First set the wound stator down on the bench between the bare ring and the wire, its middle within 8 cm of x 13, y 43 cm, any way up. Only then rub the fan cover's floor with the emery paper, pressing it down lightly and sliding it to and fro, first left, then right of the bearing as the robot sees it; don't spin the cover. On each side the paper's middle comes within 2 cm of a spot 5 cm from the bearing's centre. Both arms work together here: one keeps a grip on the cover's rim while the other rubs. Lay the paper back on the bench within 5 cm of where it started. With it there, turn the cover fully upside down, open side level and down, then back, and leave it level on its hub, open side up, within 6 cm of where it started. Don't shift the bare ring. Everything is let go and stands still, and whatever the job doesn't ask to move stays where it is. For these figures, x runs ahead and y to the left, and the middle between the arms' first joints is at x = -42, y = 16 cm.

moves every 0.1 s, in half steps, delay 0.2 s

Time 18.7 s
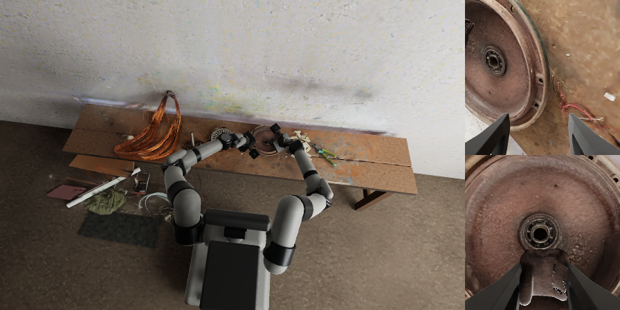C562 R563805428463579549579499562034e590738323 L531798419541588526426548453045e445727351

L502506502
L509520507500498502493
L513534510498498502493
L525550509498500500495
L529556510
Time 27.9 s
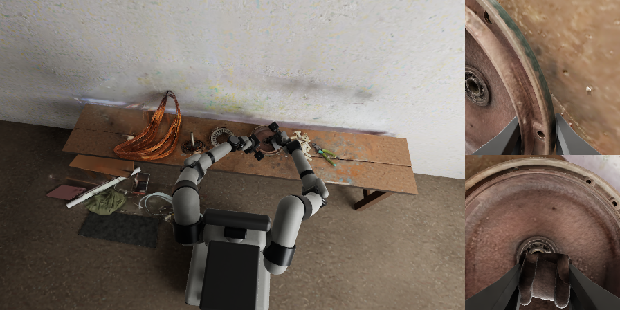C562 R561806434463576554578495562034e586740325 L539814425540588526427548452024e462735353

R507522505499502492490
R493518509
R491514507
R495508507
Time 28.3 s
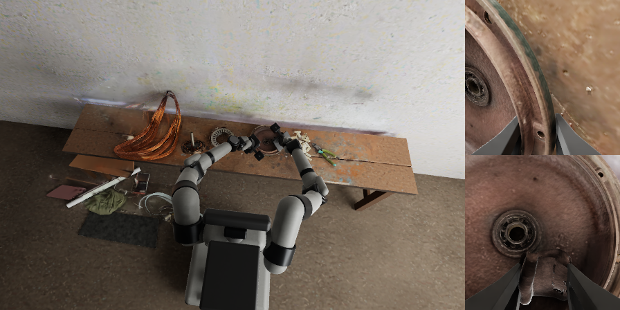C562 R567810433471581551578489561034e586738327 L539814425540588526427548452024e462735353

R499502504
hold
hold
hold
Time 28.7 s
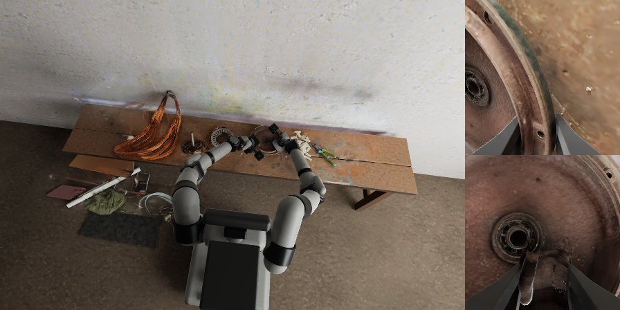C562 R565811434471581551578489562034e584739328 L539814425540588526427548452024e462735353

hold
hold
hold
hold
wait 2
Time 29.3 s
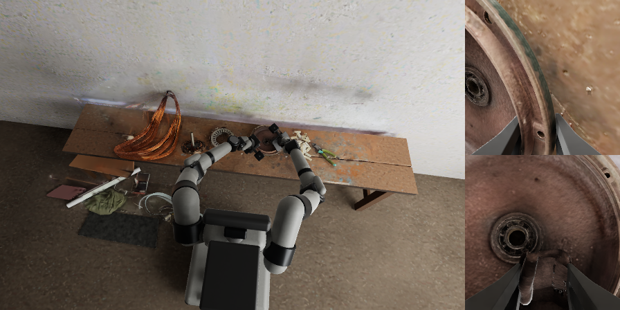C562 R566811434472581552578488561034e584739328 L539814425540588526427548452024e462735353

R500504500
R500508500
R500508500
R502506498
hold
R502504500
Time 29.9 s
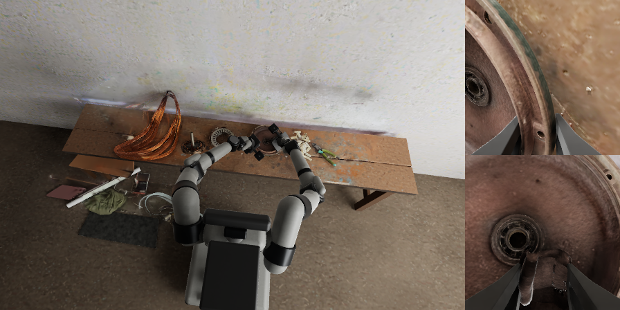C562 R565812434471580552578488561034e584739328 L539814425540588526427548452024e462735353

R502504500
hold
hold
hold
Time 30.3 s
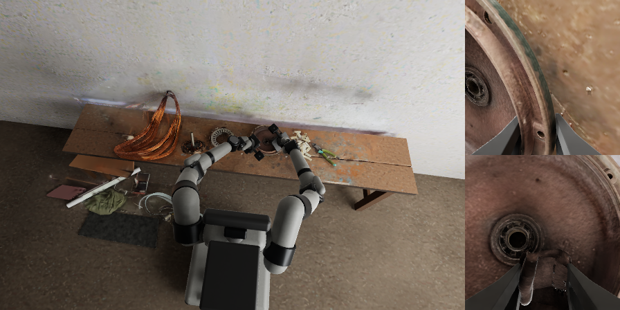C562 R565812434471581552578488561034e584739328 L539814425540588526427548452024e462735353

R502504500
R500506500
R498506498
R498502498
hold
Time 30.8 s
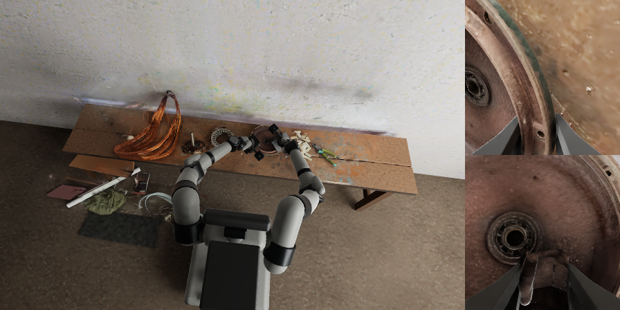C562 R566813434472581552578488561034e583739328 L539814425540588526427548452024e462735353

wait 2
R498504498
R500508498
R498506500
R500506498
R502506498
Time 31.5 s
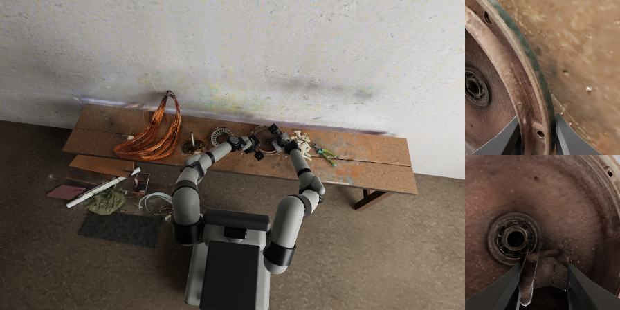C562 R566813435471580552578488561034e583740328 L539814425540588526427548452024e462735353

R502506498
R501506496
R501506496
R502504498
R500504498
R502504498
R502504498
R502502498
R511500507
R520496516
R517498510
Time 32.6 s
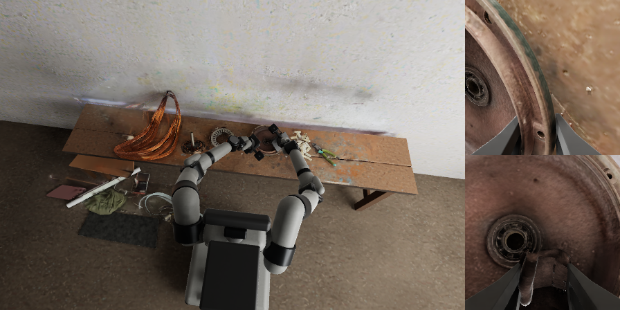C562 R565813435471580553578488561034e583740328 L539814425540588526427548452024e462735353

R510496503
R497500492
R486502484
R477504477
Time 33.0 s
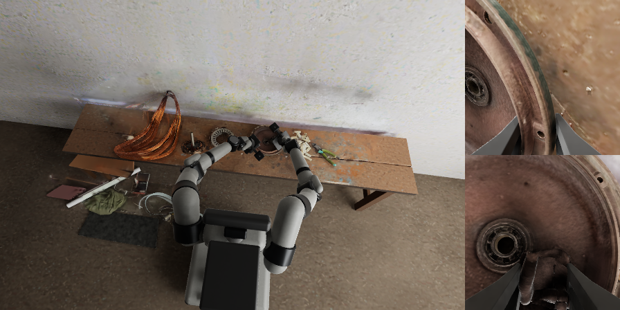C562 R566813437471580553578488561034e582739330 L540814425540588526427548452024e462735353

R471504477
R484504484
R493504491
R508502503
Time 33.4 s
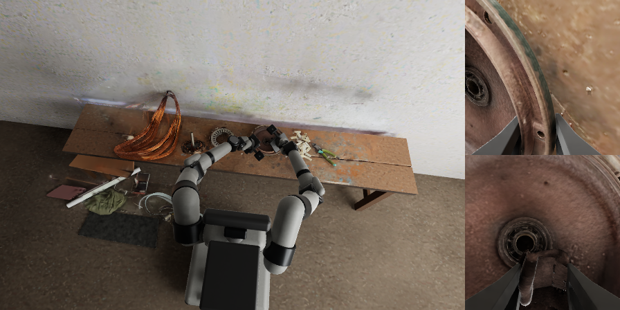C562 R563813434471580553578487562034e583741327 L540814425540588526427548452024e462735353

R520500512
R528498517
R532494518
R521496509
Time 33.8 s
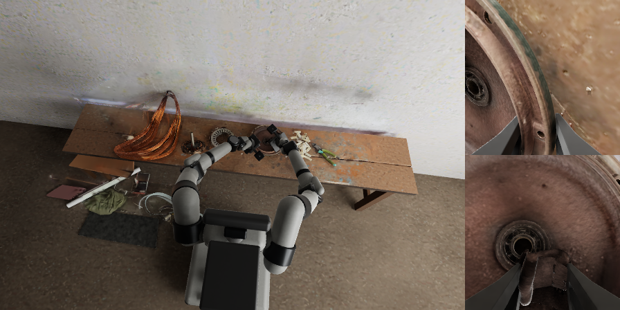C562 R564813435470579553578488562034e583740328 L540814425540588526427548452024e462735353

R512496503
R495500493
R484502484
R475506477
